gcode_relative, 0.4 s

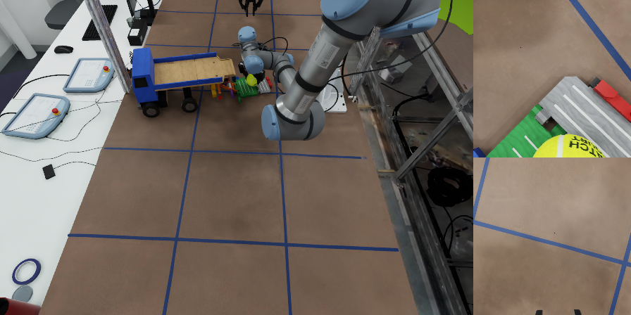R 358 -344 242, 0 0 -100, -97 -25 -1, 33. L 334 -47 46, -13 -22 -97, -86 51 0, 67. Camera 379 1118 998, 2 -57 -82, -100 -3 0

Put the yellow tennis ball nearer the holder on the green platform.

T1 G91 G1 X0.0 Y0.0 Z0.0 A0.0 B0.0 C0.0 S73.2
T2 G91 G1 X-0.9 Y-0.3 Z-0.8 A0.0 B0.0 C0.0 S87.5
